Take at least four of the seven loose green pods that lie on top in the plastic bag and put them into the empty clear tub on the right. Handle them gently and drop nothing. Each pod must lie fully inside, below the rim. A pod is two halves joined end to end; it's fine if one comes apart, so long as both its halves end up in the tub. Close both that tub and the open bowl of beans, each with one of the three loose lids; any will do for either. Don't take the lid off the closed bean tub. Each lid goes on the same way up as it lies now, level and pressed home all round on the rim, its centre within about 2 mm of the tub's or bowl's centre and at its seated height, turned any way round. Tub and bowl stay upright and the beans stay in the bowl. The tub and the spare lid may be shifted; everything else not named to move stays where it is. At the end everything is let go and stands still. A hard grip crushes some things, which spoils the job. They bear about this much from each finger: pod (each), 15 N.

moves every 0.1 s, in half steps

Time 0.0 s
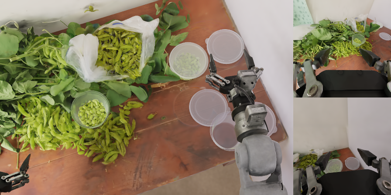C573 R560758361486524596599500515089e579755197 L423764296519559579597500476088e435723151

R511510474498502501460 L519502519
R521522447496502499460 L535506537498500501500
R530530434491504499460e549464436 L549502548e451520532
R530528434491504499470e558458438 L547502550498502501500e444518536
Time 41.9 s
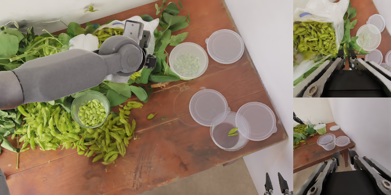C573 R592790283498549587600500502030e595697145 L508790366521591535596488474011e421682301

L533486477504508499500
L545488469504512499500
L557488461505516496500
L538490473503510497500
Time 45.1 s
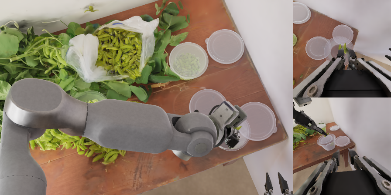C573 R592790283498549587600500502030e595697145 L571793314549584523563485424011e447702303

L508504504e500520494
L509504501501500497500
L508502504
L504500505
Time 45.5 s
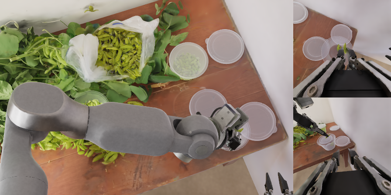C573 R592790283498549587600500502030e595697145 L572794313550584523562484423011e448705302

L500498508
L499498511
L499498511
L499498511
L499498511
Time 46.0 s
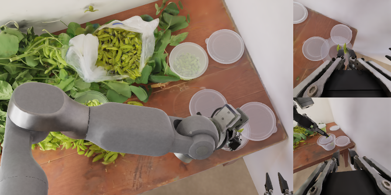C573 R592790283498549587600500502030e595697145 L572794313550584523562484423011e448705302

L499498509
L500498506
L501498504
hold
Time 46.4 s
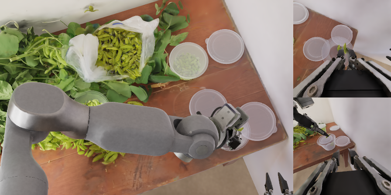C573 R592790283498549587600500502030e595697145 L572794314550583524562485423011e448705302

hold
hold
L500526500
L498554501
L496574495
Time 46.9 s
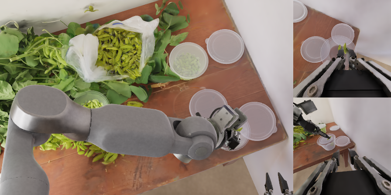C573 R592790283498549587600500502030e595697145 L573800315550583524562485423011e449708301

L496576495e505554475
L497556497e501548477
L498538492
L500516500
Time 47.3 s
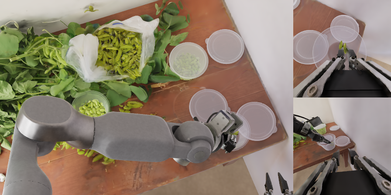C573 R592790283498549587600500502030e595697145 L572810315550583524562485423011e450715297

L501510497
L503506495500502500508
L500504494500502500508e498510494
L501502496498502501507e498510494
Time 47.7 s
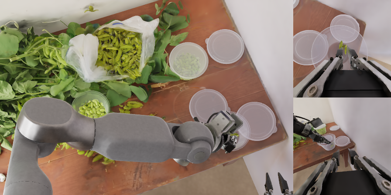C573 R592790283498549587600500502030e595697145 L572811315550583524562485423017e450716297

L501502496
hold
L501500496
L499500496
L501464496
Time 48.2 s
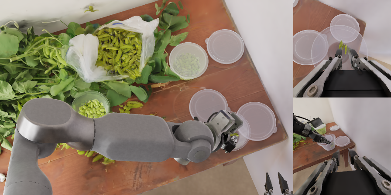C573 R592790283498549587600500502030e595697145 L572810314549584523562485423019e449716297

L501428496
L493408513502498499500
L479412521501498502500
L460442534499496504500
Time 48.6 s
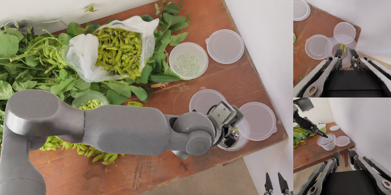C573 R592790283498549587600500502030e595697145 L568795316548585523563485424019e444710300

L450468541499492504500
L442486541500492506500
L443488539500492506500
L441490540497492505500e467458508
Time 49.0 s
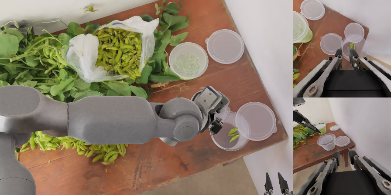C573 R592790283498549587600500502030e595697145 L557792324543587524568487428019e437705300

L441494538497492505500e469452510
L435498541500492508500
L438502536498492507500
L437502534498492507500
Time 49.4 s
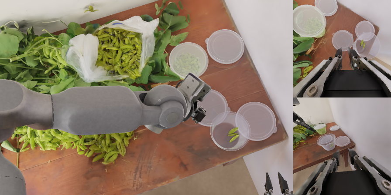C573 R592790283498549587600500502030e595697145 L544792332537589525573489433019e430698301

L436502537498492507500e476460503
L437502539498492507500e478452505
L434500544500492508500
L435502541498492507500
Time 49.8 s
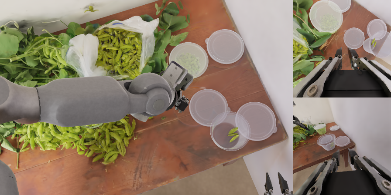C573 R592790283498549587600500502030e595697145 L531793339531591526577491437019e425691301

L436504537498492507500
L435502539498490507500e486458502
L436502537498490507500e489452504
L432500544500492508500
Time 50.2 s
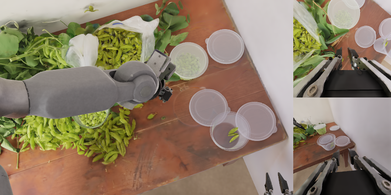C573 R592790283498549587600500502030e595697145 L519794346525593526581494442019e422684301

L433502540498492507500
L435504541498490507500
L439504545498490507500e501460504
L442504541498492507500e509452508
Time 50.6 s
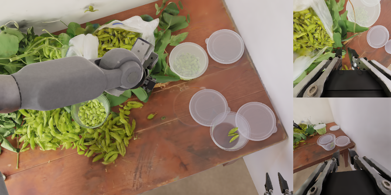C573 R592790283498549587600500502030e595697145 L506795353520595524585496447019e420680300

L442504556500494508500
L454508554499494504500
L461508550499494504500
L476504531e524472511
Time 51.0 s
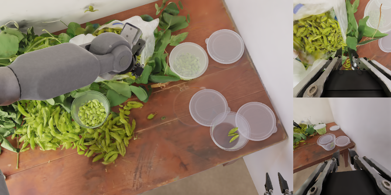C573 R592790283498549587600500502030e595697145 L498796362516596524587498451019e421677301

L485506526499498503500e531466513
L482504531
L481504531501496504500
L486504523
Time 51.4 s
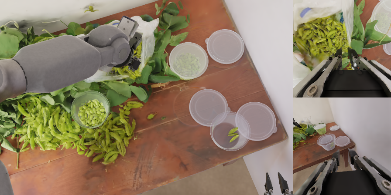C573 R592790283498549587600500502030e595697145 L495797367514596524588499452019e426673303

L495504516e523482507
L494504514e523478507
L488500516
L490500516
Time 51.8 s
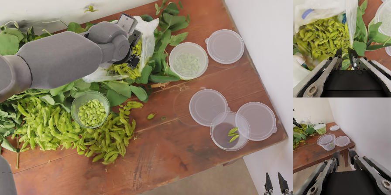C573 R592790283498549587600500502030e595697145 L494798369514596524588499452019e429671304

L492500515501498502500
L493502513e518488505
L497502505e516488505
L495498506
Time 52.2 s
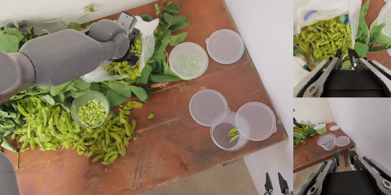C573 R592790283498549587600500502030e595697145 L494799371513596524588500453019e431670305

L497498505
hold
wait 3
L504516505
L505528509
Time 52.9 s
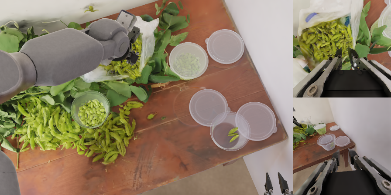C573 R592790283498549587600500502030e595697145 L494800372513596525588500453019e432671305

L504534505
L501522504
L501518504
L501518504
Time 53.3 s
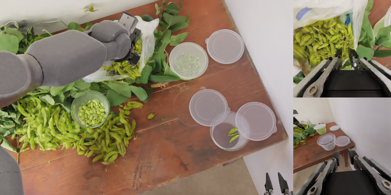C573 R592790283498549587600500502030e595697145 L494804373513596525588500453019e434675306

L501518502
L503516501
L503514501
L502514499
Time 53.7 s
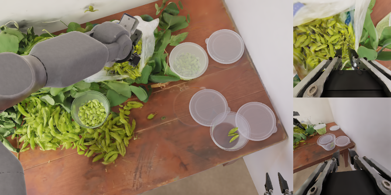C573 R592790283498549587600500502030e595697145 L495807374513596525588500453019e436677306

L501514502
L501512502e513502502
L500508500500500500495e511498503
L497502499500500500495
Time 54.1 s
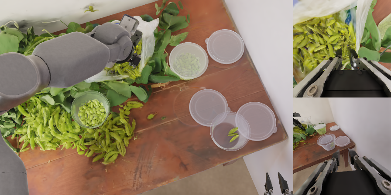C573 R592790283498549587600500502030e595697145 L495809374513596525588500453016e437677306

L499502498500500500492
L501502497498500501494
hold
hold
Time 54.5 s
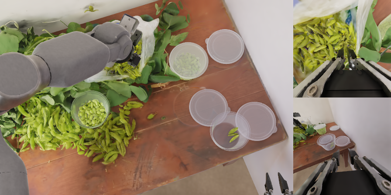C573 R592790283498549587600500502030e595697145 L495809374513596524588500453011e437676306

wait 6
L500492500
L499484498
L498460494
L495442491
L515426481506506498500
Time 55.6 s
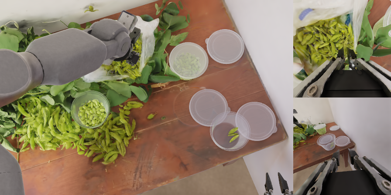C573 R592790283498549587600500502030e595697145 L494801372513596524588500453011e435671306

L534424468507510496500
L554444458506514494500
L560464458507516496500
L558476457508516498500
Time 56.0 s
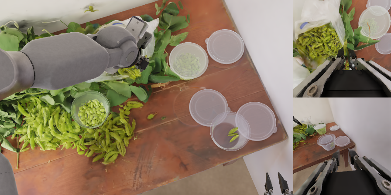C573 R592790283498549587600500502030e595697145 L503791365518594528584500445011e432663304

L559482460509514495500
L562486457509516495500e498506501
L561490455507516496500e498514501
L565492454506514494500
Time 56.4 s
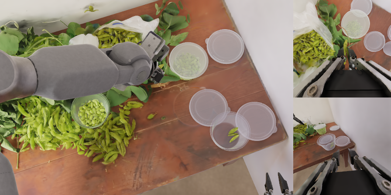C573 R592790283498549587600500502030e595697145 L515788357524592531577502437011e432664304

L562492457509514495500
L564492457507514496500
L563492455507516496500e503526503
L562490457509516495500e499536503
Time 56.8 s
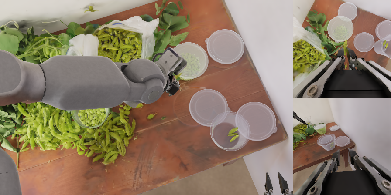C573 R592790283498549587600500502030e595697145 L528787350530589535570504429011e435666305

L563492453506514494500
L564492457506514494500
L564490457509514495500
L560490458509514495500e507542502
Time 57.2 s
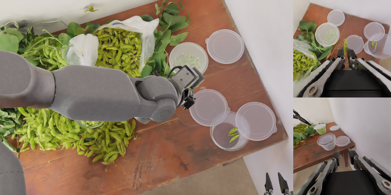C573 R592790283498549587600500502030e595697145 L540785341536586537563507423011e438670306

L561492455507516496500e503552501
L561496455506514494500
L564494457506514494500
L561502455507514496500
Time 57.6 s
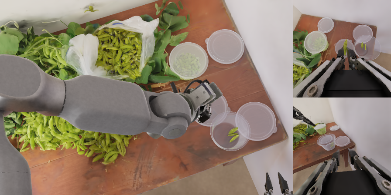C573 R592790283498549587600500502030e595697145 L552785333543583537555509417011e441678307

L559506460509514495500e518558498
L553510460507512496500e511568494
L533508473501506496500
L528508483503506497500
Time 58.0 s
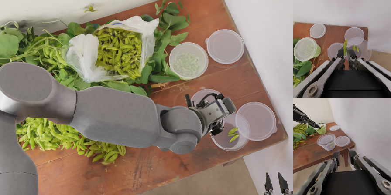C573 R592790283498549587600500502030e595697145 L561787326547580537548511413011e444687306

L526512490506504498500
L524518484504504499500e508544493
L517514488502504499500e497544490
L514510491501502497500
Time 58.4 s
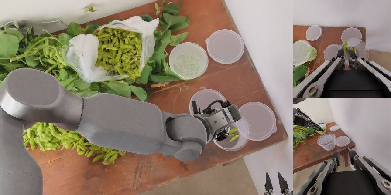C573 R592790283498549587600500502030e595697145 L565790323549579537545513412011e446693306

L514504498
L511504496
L510504497502502499500e498522494
L508504498e496524493
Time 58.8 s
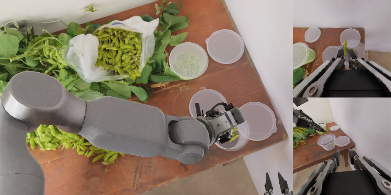C573 R592790283498549587600500502030e595697145 L568791322550578537544514411011e447696305

L507506496499502498500
L508504500
L505500503
L503498501
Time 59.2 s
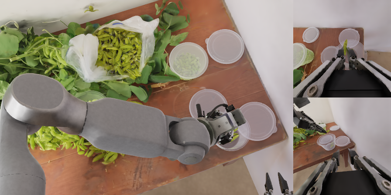C573 R592790283498549587600500502030e595697145 L569792321551578536543513411011e448698304

hold
hold
L501528502
L501556502
L497576497e502564479
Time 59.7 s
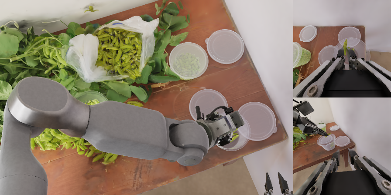C573 R592790283498549587600500502030e595697145 L569799322551578537543514411011e449701303

L497574499e500572473
L497556499
L497534503
L499516504
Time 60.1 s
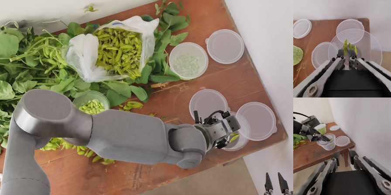C573 R592790283498549587600500502030e595697145 L569809322551578536543513411011e449710300

L500510500e494524487
L500504500502500499508e493520490
L499502498499498498508
L501500502500498500507
